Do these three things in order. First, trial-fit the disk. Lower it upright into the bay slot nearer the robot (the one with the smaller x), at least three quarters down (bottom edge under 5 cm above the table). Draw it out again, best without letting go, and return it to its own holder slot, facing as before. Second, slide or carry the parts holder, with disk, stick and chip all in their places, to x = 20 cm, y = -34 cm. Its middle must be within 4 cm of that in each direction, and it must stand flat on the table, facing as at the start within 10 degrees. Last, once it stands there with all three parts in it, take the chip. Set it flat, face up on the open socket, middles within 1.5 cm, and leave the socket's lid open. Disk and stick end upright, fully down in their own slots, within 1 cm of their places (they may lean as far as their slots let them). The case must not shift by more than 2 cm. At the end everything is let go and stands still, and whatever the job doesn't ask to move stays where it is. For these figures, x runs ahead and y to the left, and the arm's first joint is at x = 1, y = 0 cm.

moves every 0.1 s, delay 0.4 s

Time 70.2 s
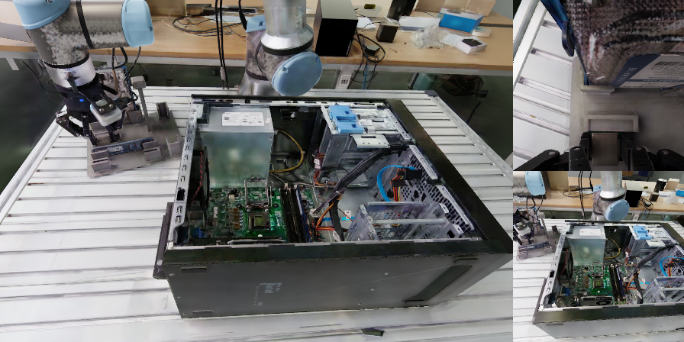C545 R413614380494599512592500540037

R497453500
R498426502
R503404504
R511389507
R519386510
R523395511
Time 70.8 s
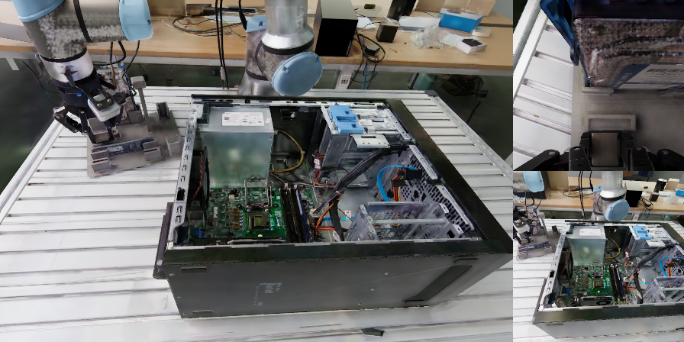C545 R413608380495599513592500540037

R522416510
R517444508
R511466505
R506482503
R502491501
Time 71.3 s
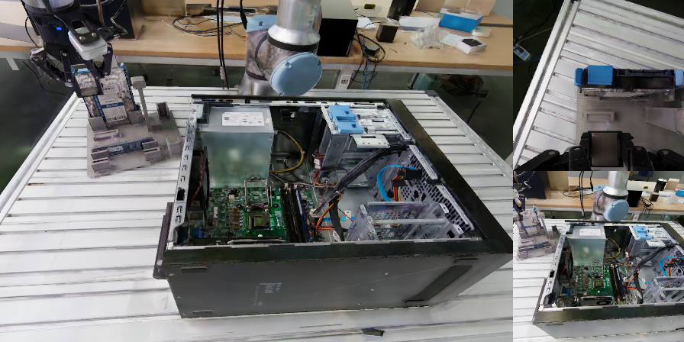C545 R417577383495599513592500540037

R501495500
R500497500
hold
hold
hold
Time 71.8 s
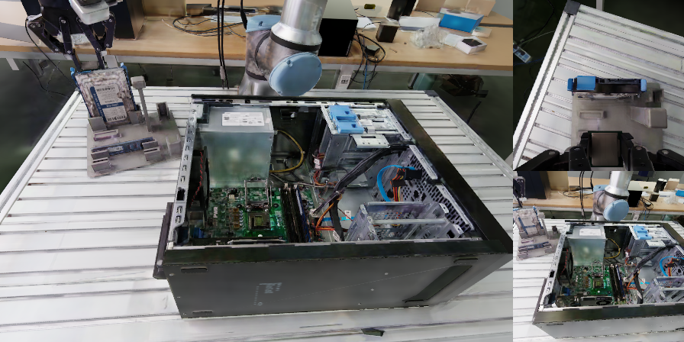C545 R419569384495599513592500540037

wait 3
R501501497
R506501488499501500490
R514501475499502500490
R524501460499504500490
R536502444499506500490
R549502431498508499490
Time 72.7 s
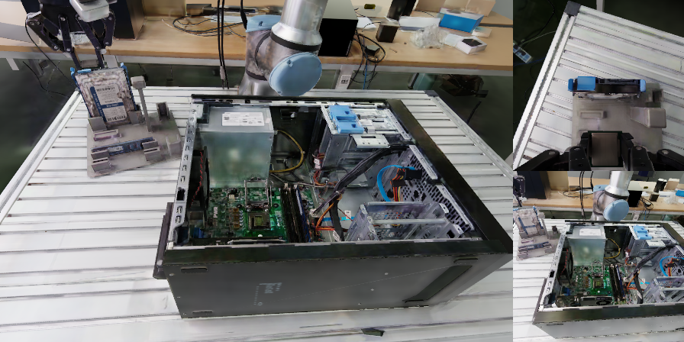C545 R419568384494599512592500540037

R563502421498509499490
R576502415498510499490
R589502413499511499490
R601502414500512499490
R581502436500509499490
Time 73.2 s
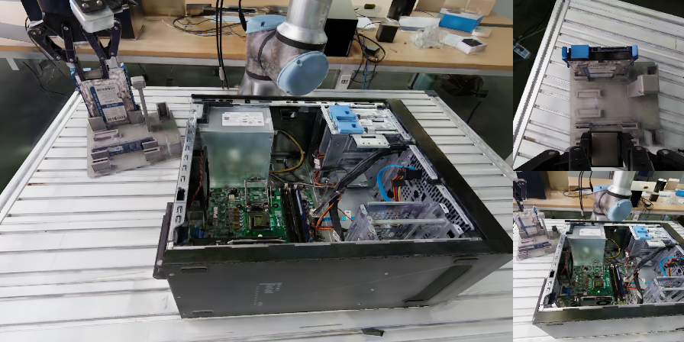C545 R429568369495599511594501535037

R588502440500509499490
R594502446501509499490
R605502447501510499490
R612502452502511500490
R613502459502511500490
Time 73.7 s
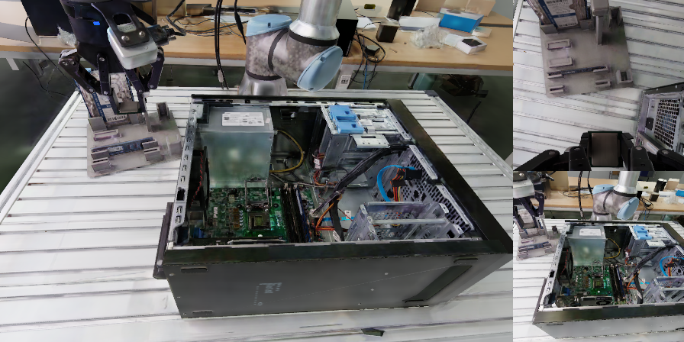C545 R455568345497599510597501524037

R607501468502510500490
R595501477502509500490
R579501484502507500490
R558501490502505500490
R538501494501503500490
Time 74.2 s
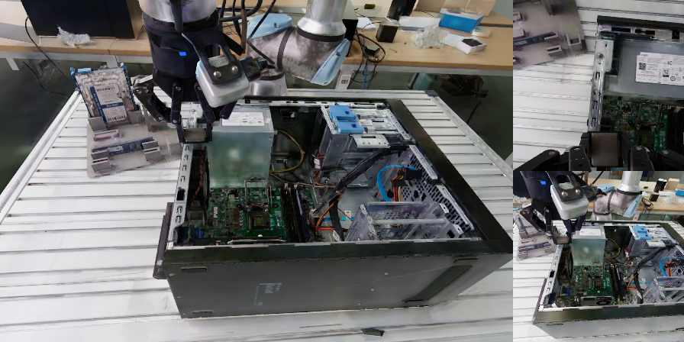C545 R486569330498599512599500514037

R522501497
R512501499
R506501500
R503501500
hold
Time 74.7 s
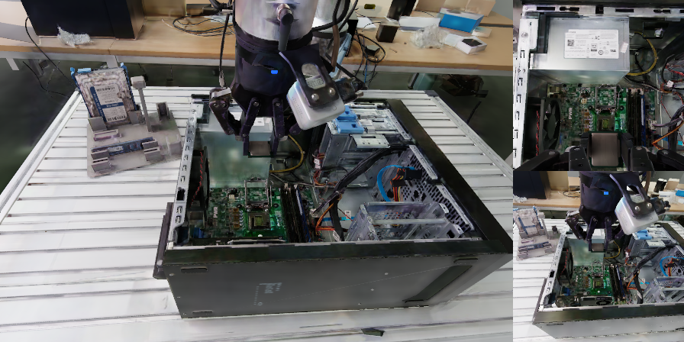C545 R505569327499599513600500508037

hold
hold
hold
hold
R499510498
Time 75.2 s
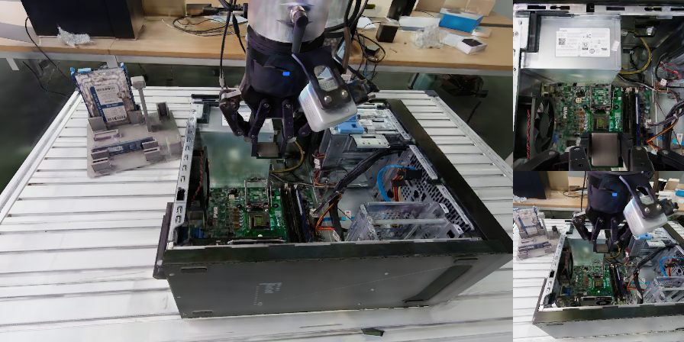C545 R507569327499599513600500508037

R497534495
R497566493
R497597495
R499615500
R501615506
R502595509
R502566509
R501539507
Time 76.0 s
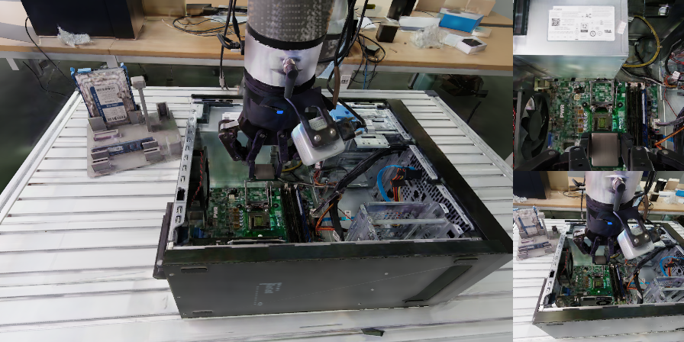C545 R506586325499599513600500508037

R501521505
R500510503
R500505502
R500502501
hold
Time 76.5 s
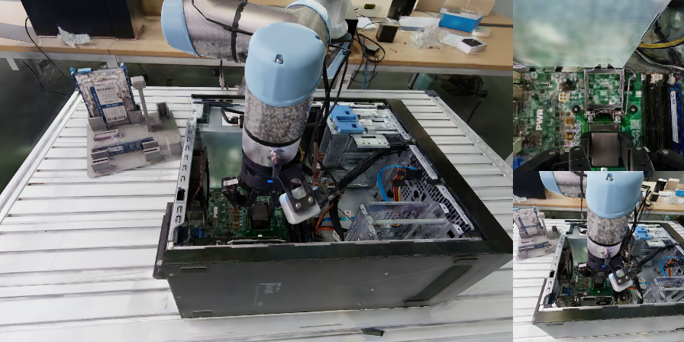C545 R507608326499599513600500508037

hold
hold
hold
R500500500
R500501500
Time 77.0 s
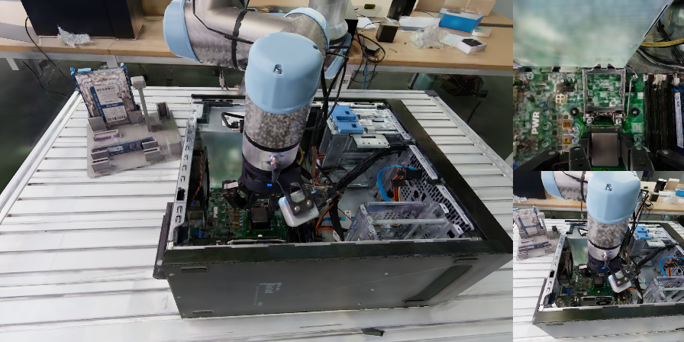C545 R507610327499599513600500508037

R501502500
R501503500
R501504500
R502504500
R502505501
R502505501
R502505501
R502504500
R501503500
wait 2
